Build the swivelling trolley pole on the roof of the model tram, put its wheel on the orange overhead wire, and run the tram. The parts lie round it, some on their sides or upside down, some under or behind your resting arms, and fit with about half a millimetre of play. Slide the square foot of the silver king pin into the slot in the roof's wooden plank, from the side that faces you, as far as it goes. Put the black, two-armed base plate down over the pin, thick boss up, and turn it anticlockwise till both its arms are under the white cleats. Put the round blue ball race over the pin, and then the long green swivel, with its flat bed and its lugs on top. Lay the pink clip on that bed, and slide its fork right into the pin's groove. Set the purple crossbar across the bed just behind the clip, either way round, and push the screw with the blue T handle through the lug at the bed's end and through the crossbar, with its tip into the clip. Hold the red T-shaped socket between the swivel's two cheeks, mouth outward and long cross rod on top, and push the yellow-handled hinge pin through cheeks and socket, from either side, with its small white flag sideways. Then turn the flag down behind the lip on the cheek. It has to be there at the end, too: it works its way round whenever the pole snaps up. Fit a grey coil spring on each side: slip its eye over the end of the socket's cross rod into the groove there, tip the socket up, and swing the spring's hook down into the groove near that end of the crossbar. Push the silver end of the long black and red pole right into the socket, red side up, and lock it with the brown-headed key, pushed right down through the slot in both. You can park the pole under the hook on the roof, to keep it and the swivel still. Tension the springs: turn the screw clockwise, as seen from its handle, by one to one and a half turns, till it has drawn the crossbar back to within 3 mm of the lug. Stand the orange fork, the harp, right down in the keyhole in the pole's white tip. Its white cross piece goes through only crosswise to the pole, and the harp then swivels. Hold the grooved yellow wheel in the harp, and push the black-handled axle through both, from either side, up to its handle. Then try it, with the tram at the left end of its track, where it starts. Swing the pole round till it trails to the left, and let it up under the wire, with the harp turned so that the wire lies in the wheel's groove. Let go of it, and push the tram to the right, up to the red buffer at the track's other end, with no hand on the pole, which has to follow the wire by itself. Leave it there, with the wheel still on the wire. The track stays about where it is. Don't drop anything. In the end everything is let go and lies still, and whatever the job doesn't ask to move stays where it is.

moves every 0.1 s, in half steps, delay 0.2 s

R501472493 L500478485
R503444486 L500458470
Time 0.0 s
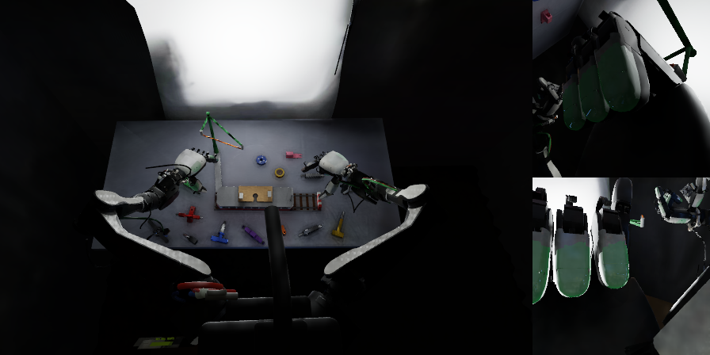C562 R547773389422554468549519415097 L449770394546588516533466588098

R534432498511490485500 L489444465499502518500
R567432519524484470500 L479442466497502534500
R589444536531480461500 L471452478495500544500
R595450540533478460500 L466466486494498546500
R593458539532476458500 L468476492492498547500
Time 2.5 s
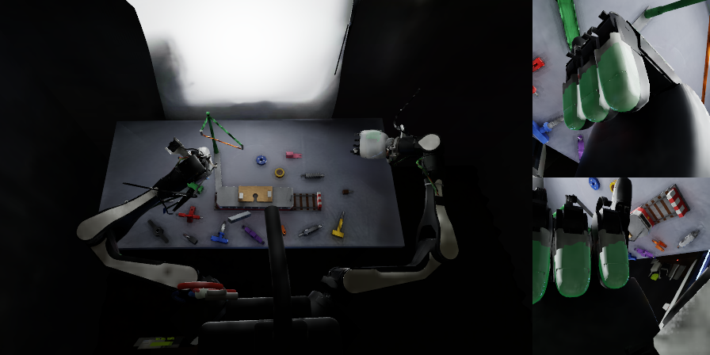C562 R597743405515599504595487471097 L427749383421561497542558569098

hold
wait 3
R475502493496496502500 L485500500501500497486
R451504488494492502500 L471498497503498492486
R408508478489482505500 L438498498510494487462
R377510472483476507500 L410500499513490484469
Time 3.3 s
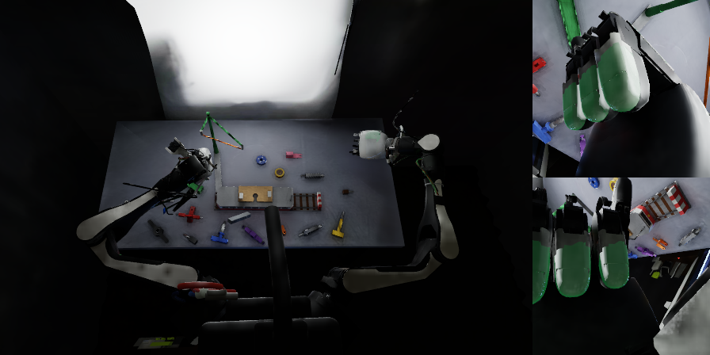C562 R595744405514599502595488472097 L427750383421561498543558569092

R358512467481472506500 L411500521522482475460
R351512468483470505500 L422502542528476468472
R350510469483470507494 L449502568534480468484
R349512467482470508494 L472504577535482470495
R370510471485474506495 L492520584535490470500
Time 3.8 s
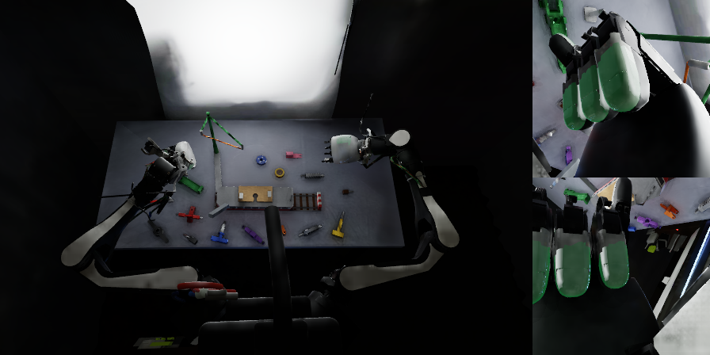C562 R567746398508599490599491490097 L413750389433575504547538580040

R389510476487476506500 L502534586533496471500
R423506483491484504500 L514564583523506473500
R450506489494490501500 L527586582513514475500
R474502496 L542608573502516475500
R488500498 L551620567496518480500
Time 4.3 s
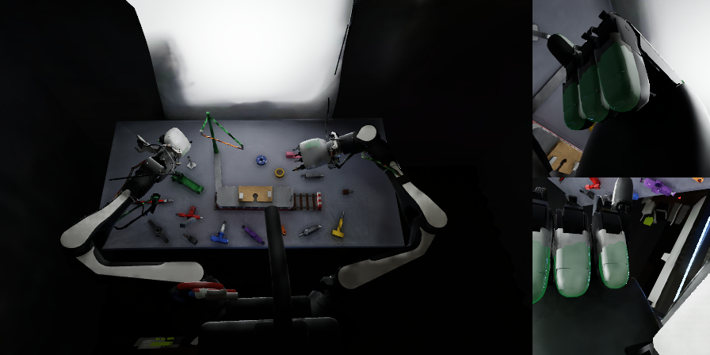C562 R542748392505598480600496508092 L413758408455587520548504588038

L549608558493516488500
L546594548493512490500
L535564535498508494500
L524544525498504496500
L514522513
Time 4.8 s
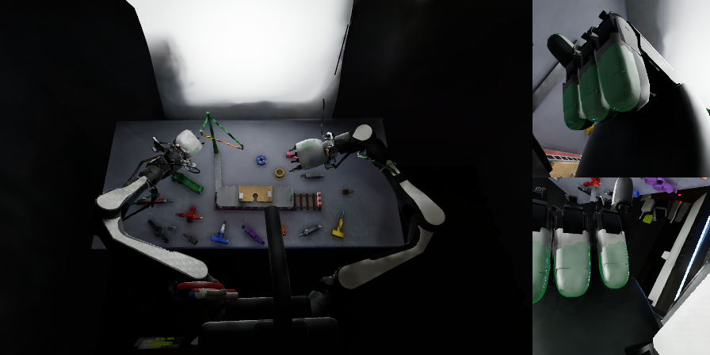C562 R541748392506598479599496509092 L422781421470593521557500582038

L505508507
hold
hold
hold
L499516498500500500487
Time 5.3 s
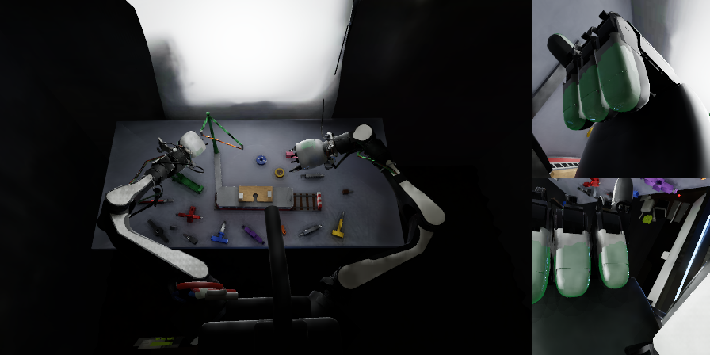C562 R540748392506598479599496509092 L424785423471594521557500582038

L498534494499500498487
L499542494497500499491
L501538497
L504520500500500500488
L503508501500500500488
L503502501500500500491
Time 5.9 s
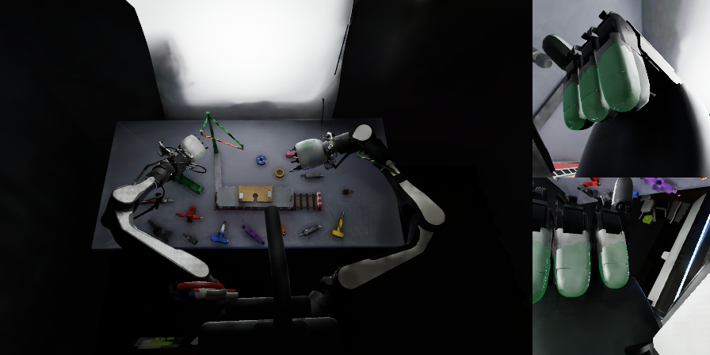C562 R540748392506598479599496509092 L423792422472594520557500582025

hold
hold
hold
hold
L501498502502500499486
L500498500502500499486
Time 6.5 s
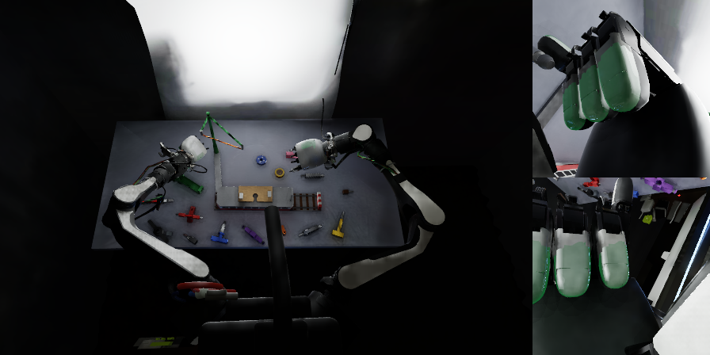C562 R540748392506598479599496509092 L424792422472594520557500582015

L500500500499500498493
L500500500500500500495
L498498501500500500495
L500500500500500500495
L498482501
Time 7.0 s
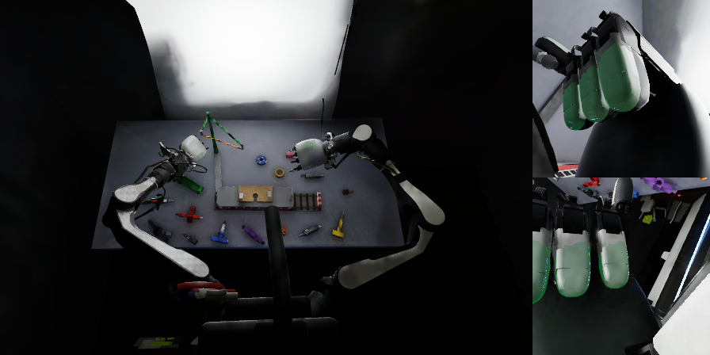C562 R540748392506598479599496509092 L424792422472594520557499582008

L496464502
L498456501
L491450504
L490468502
L492484501
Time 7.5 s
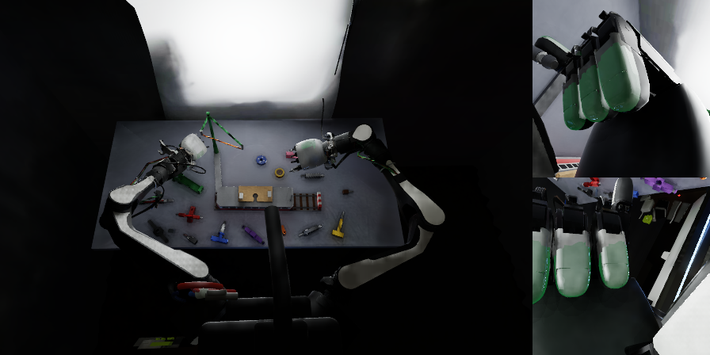C562 R540748392506598479599496509092 L424788422472594520558500581008

L496496500
hold
hold
L509494476497504499495
L519490453496508500495
L535480413494516501495
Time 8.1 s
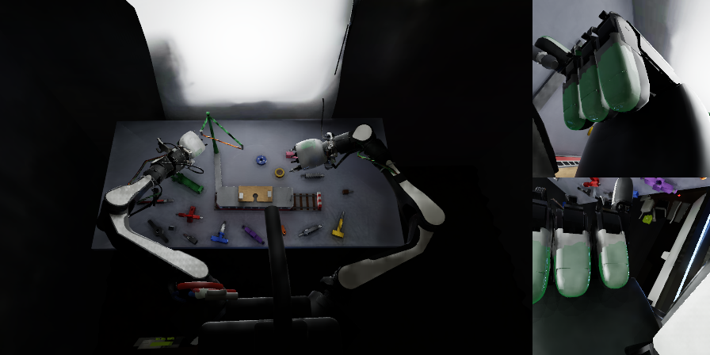C562 R540748392506598479599496509092 L424785421472594520558500582008

L546472384491522499495
L559470368488528498495
L565468368491530499495
L579474375494534501495
L592482380496540500495
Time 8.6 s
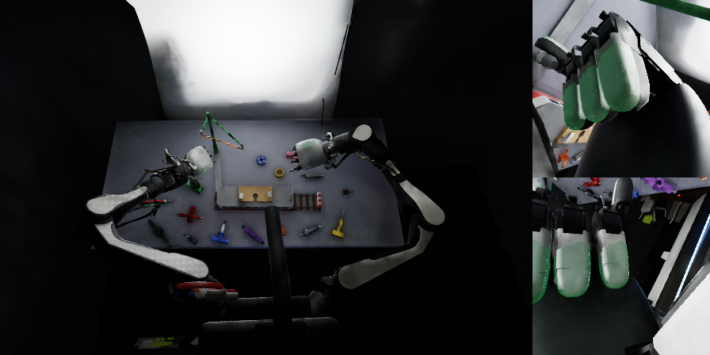C562 R540748392506598479599496509092 L435780400476595518571504570008

L610490390497546497495
L619494397497550497495
L625496401498550496495
L627496404503550497495
L629498431506548493495
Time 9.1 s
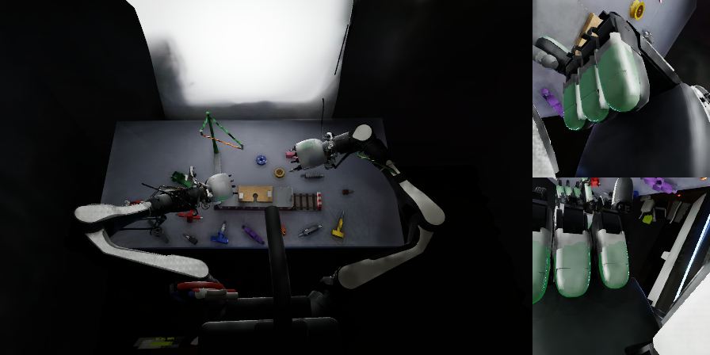C562 R540748392506598479599496509092 L458778373482596523591507540008

L634500458507548491495
L616500502509538490495
L597500534511530489495
L568502543507520491495
L547502534504512494495
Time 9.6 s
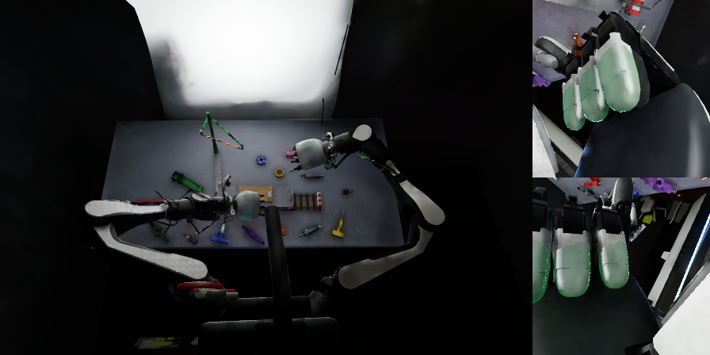C562 R540748392506598479599496509092 L485777364497594533600501506008

L526502515503506497495
L513500505
L506502499
hold
hold
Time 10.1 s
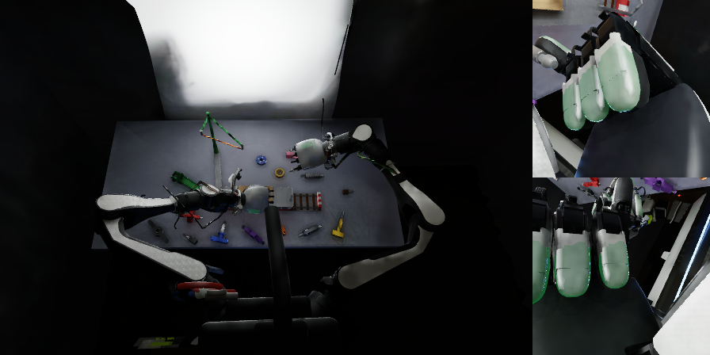C562 R540748392506598479599496509092 L492777369502593536600498499008

hold
hold
L500504504
L499506507499500503495
L499504507
hold
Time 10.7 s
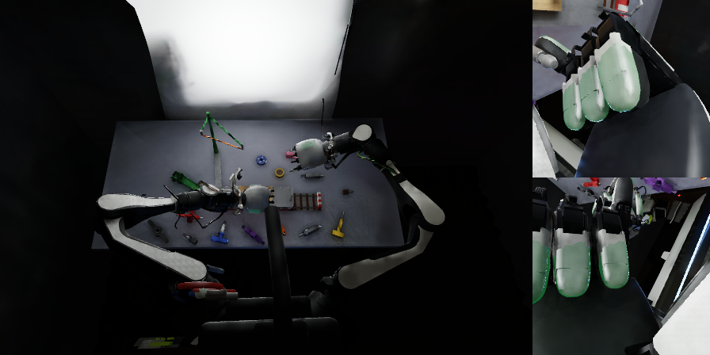C562 R540748392506598479599496509092 L492778369502593536600498499008

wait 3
L502500499
L503500497
L502500495
hold
hold
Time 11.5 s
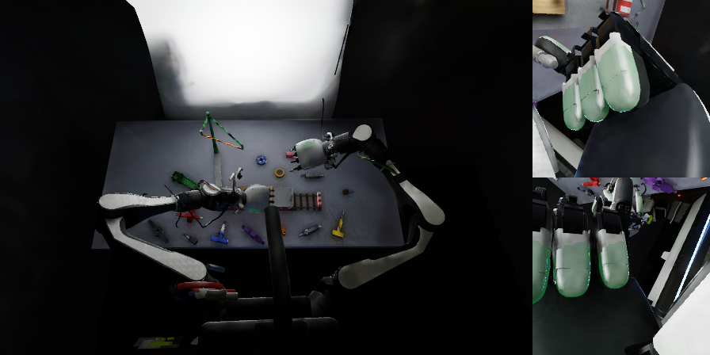C562 R540748392506598479599496509092 L492778370501593535600499499008

hold
hold
L497500499
L493502499
L494502501
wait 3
L500504500
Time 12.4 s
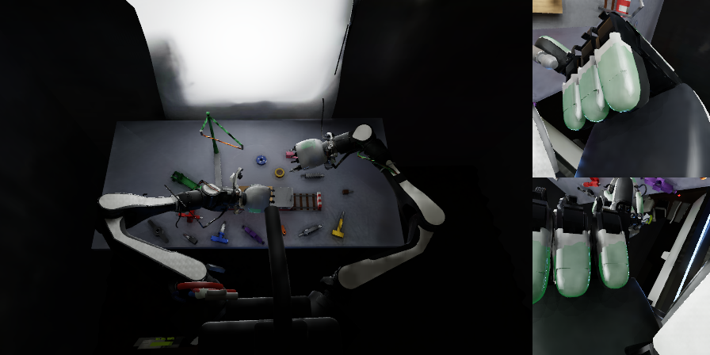C562 R540748392506598479599496509092 L493778370502593536600498498008

L502508499
L502510499
L502512499
L500512500
L501512502
L500508500
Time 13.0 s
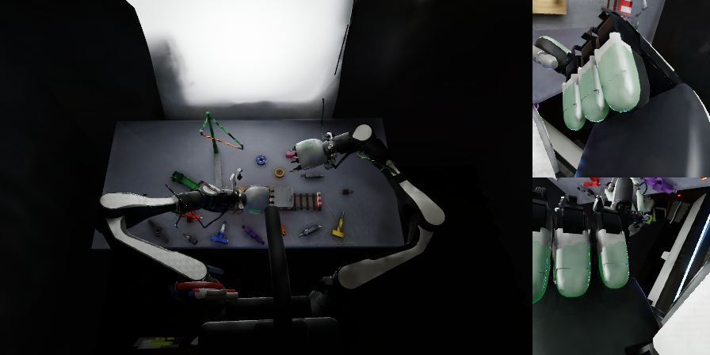C562 R540748392506598479599496509092 L493779370502593536600498498008

L500500500
hold
hold
hold
hold
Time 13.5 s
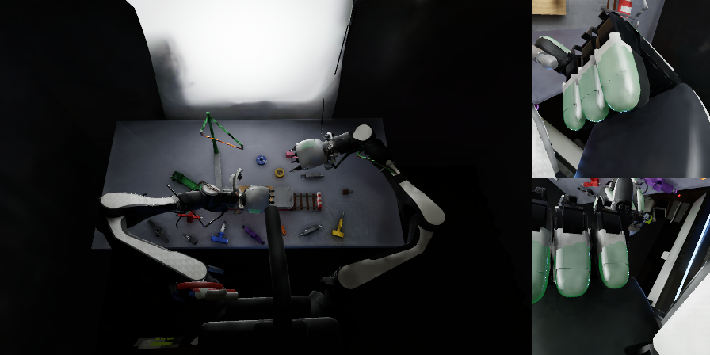C562 R540748392506598479599496509092 L493779370503593536600498498008

L499498507
L499494513501498497495
L500496511
L500500511
L500500511
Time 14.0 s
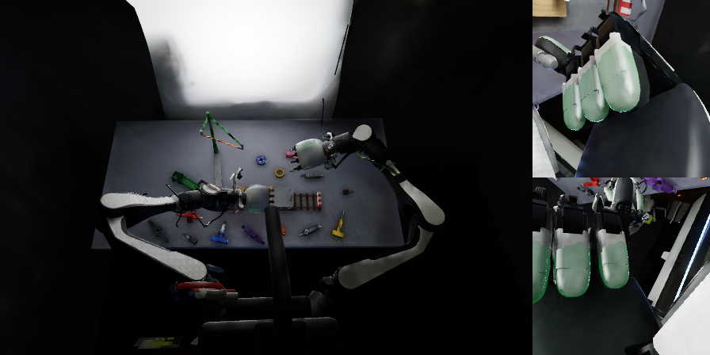C562 R540748392506598479599496509092 L492779371502593536600498499008

L501498513
L504500514
L503500516
L503498516
L501498517
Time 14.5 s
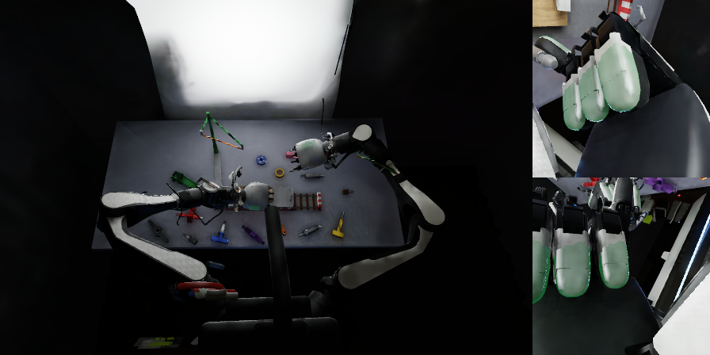C562 R540748392506598479599496509092 L492779373503594535600497499008

L502500519
L503500518
L503500516
L503500516
L503500516
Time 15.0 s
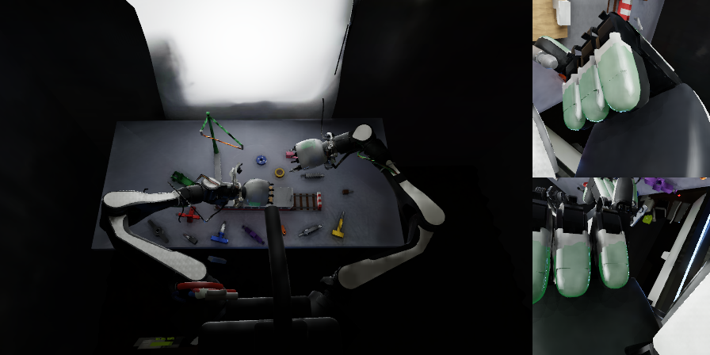C562 R540748392506598479599496509092 L492779376503594535600497500008

L503500516
L503500516
L503500516
L503498516
L502500510
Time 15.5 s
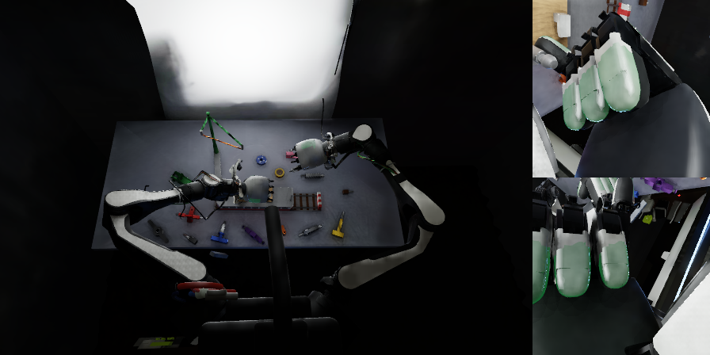C562 R540748392506598479599496509092 L492779380503594535600497499008

L502500506
L502500504
L503500503
L503500503
L503500503
L500500500
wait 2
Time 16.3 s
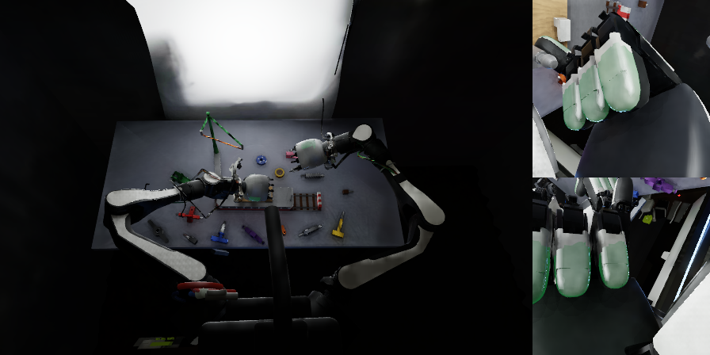C562 R540748392506598479599496509092 L492779381503594534600497500008

hold
L501500502500500500518
L500500500500500500518
L500500500500500500512
L501500497497500499508
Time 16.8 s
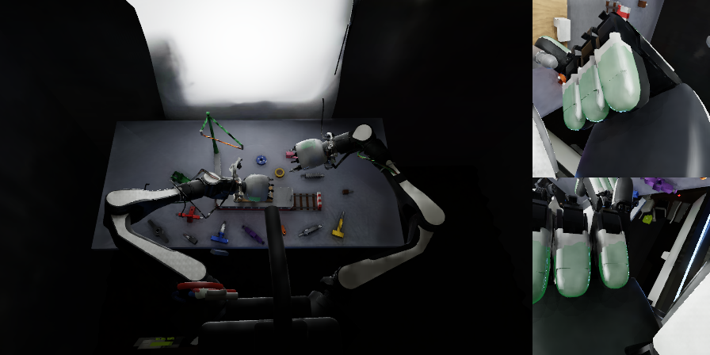C562 R540748392506598479599496509092 L492779381503594535600497500010

L501500497497500499506
L499500498498500501506
L499500498500500500505
L502498499500500500505
hold
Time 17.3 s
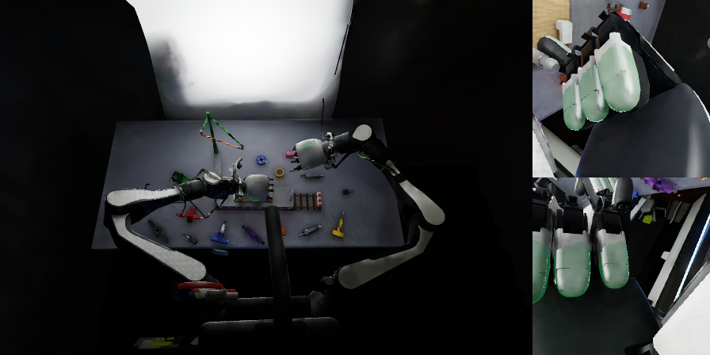C562 R540748392506598479599496509092 L492780381502594535600498500016

hold
hold
hold
L497474499502498495500
L496448495505498491500
L477426486505488487506
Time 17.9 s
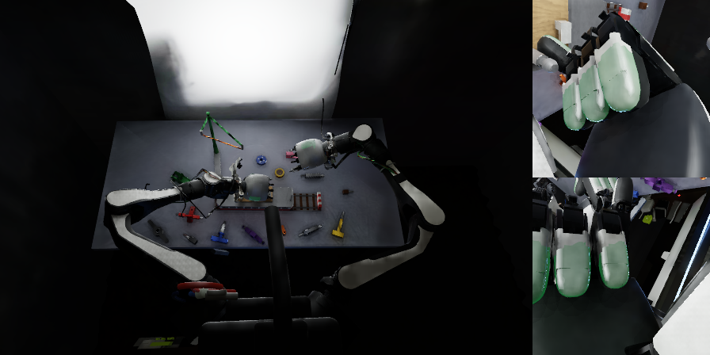C562 R540748392506598479599496509092 L492779381503594535600497500016

L455418480507476486506
L418462470496464495510
L391506464485456504509
L377534461476454506512
L376536464474456505510
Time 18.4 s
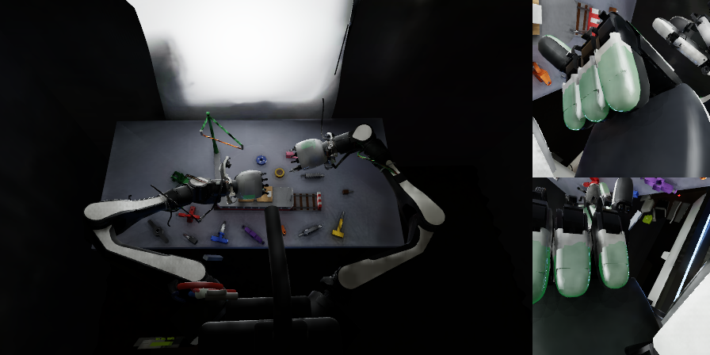C562 R540748392506598479599496509092 L486766376507593537598487515020

L378536463474456500512
L382532463480456498510
L381534462482454494513
L382532463486454493511
L388534463489452494513
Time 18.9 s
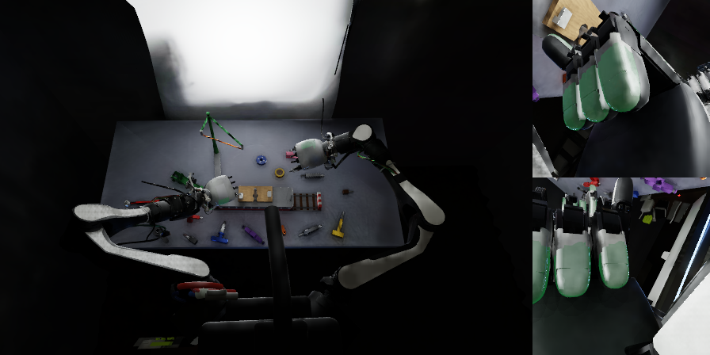C562 R540748392506598479599496509092 L459774369498598519585492552029

L395536462491452495510
L400536460494452496512
L403536461494452496510
L404538458492452497512
L402538459492452497510
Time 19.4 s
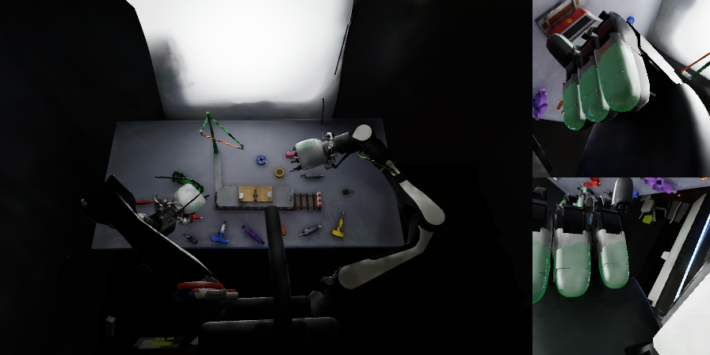C562 R540748392506598479599496509092 L433782361498599511555492583039

L399538458492452497513
L398540459491452495511
L412536462492460497511
L426530469493468499509
L451522477494480496508
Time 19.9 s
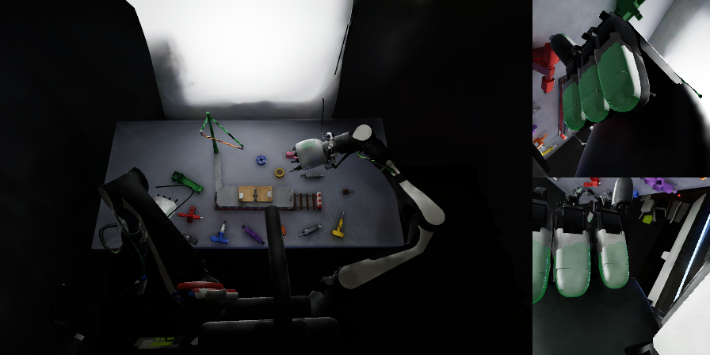C562 R540748392506598479599496509092 L409790353499600504516496599049

L467516484495486498507
L482508493498494501506
L493504494498498501505
L497502497498500501505
L497502497500500500505
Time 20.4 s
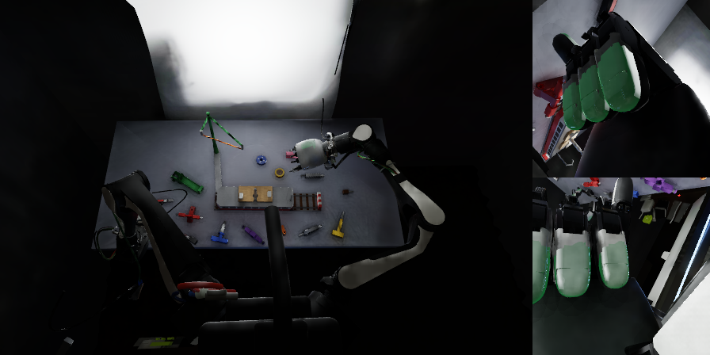C562 R540748392506598479599496509092 L401793350500600501502499600053

hold
hold
hold
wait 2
L500506500500500500493
L500512500500500500493
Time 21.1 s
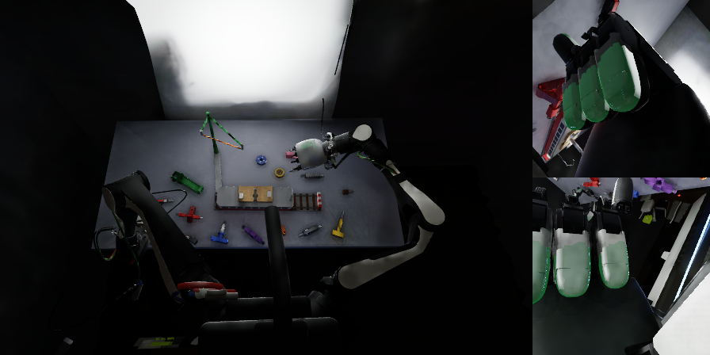C562 R540748392506598479599496509092 L400794349500600500501500600054

L502516499
L502516499
L502516499498500501500
L502514499
L502514499
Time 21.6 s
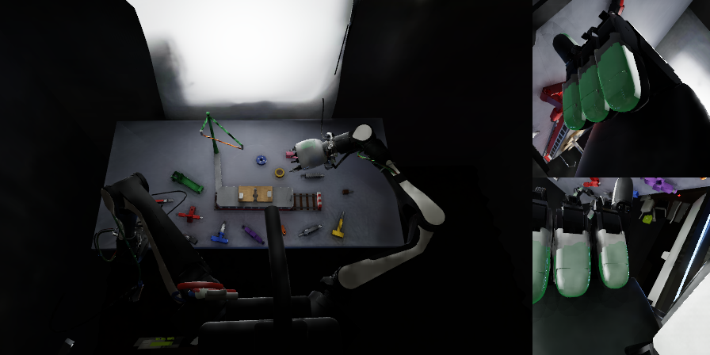C562 R540748392506598479599496509092 L400796349500600500501500600052

L500516500
L500516500
L503516501
L503516501
L503516501
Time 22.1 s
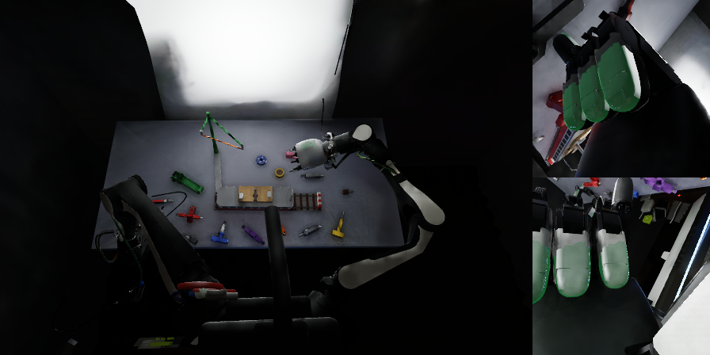C562 R540748392506598479599496509092 L400799348500600499502501600052

L500500500
hold
L500500500
L499498498
L499496498
hold
L501500502500500500487
L502502499500500500487
L500502500500500500460
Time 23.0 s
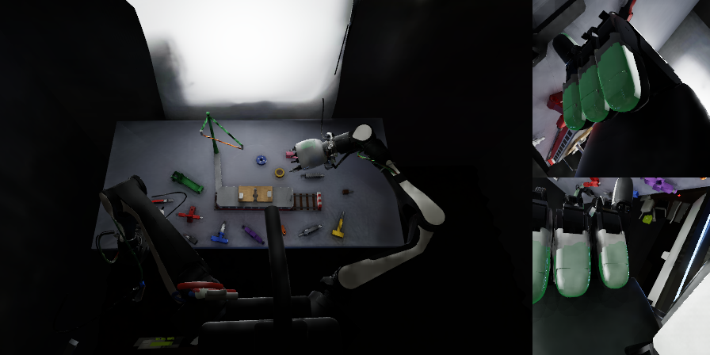C562 R540748392506598479599496509092 L400800348500600500502500600050

L500500500500500500460
L501500502501500502471
L501498502500500500471
L501498502500500500471
L498482501
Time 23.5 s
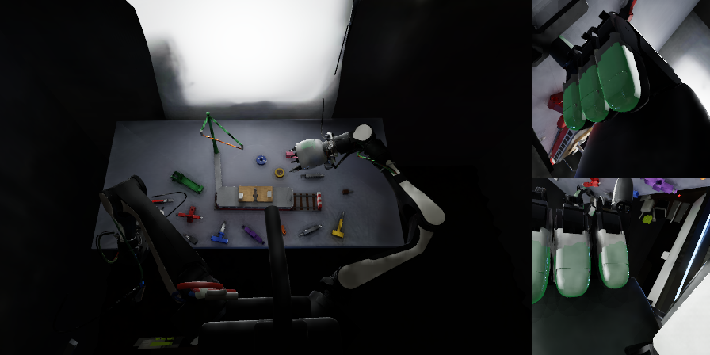C562 R540748392506598479599496509092 L400800348499600500502500600032

L500466500
L499456503
L498454505
L498470505
L500486504
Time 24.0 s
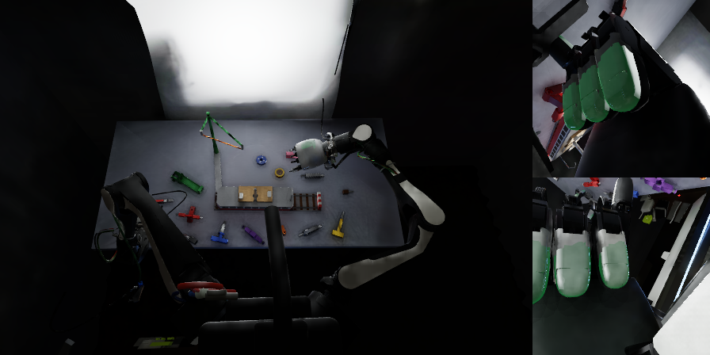C562 R540748392506598479599496509092 L400795348500600499501501600032

L501494502
hold
hold
hold
hold
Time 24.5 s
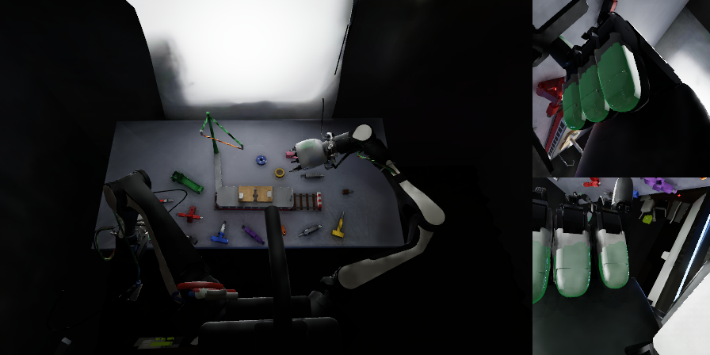C562 R540748392506598479599496509092 L400792348499600499501501600032

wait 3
R493498499496506506500 L512492508497496493490
R486494497492514512500 L525482513492492486490
R468490496487524521500 L543464525484486478490
R456488495483532527500 L557448537479482472490
R451486493480538528500 L563436545479480472490
R451484493478538525500 L560432548480478474490
R449484493478540520500 L559432546480474474490
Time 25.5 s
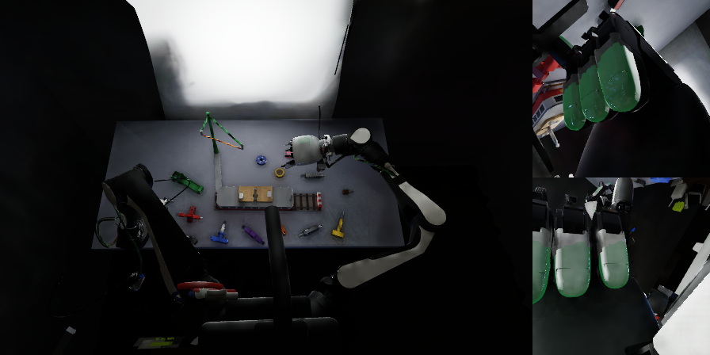C562 R532746391487595470599511493092 L410787351520597487490516598032

R447484494477540518500 L556434545480472474490
R447482494479542518500 L558436543478472470490
R447480494480544515500 L560440539478474464490
R449482493482546514500 L564442538477474457490
R452486494487546514500 L567444539477476456490
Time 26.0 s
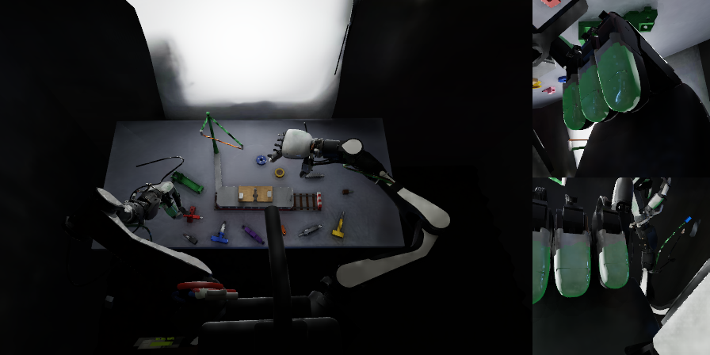C562 R519742389459582460587522456092 L426773360548584476477539589032

R453486496491546519500 L568446536477480456490
R455486496494546522500 L568448536479482457490
R453488492496542530500 L570450535478482455490
R451488488496536537500 L570450535477482456490
R456490495509528535500 L571450535477482456490
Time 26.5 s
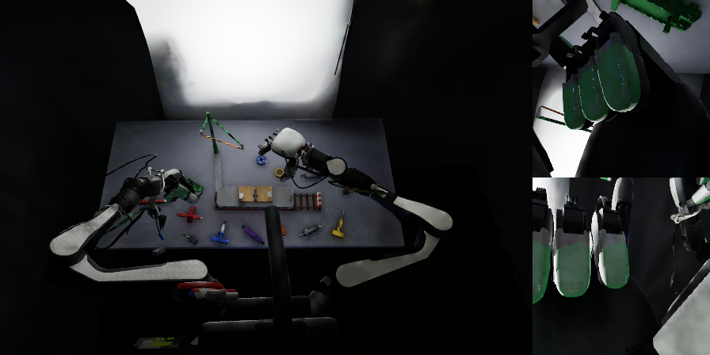C562 R506737387431567471558527423092 L441759368579556475479563575032

R456492495507524541500 L574448536477482457490
R450492489500520546500 L576448535476482458490
R447492488496516545500 L577448532476484458490
R450494489492514538500 L577448532474484459490
R454496489493514529500 L577448532475482461490
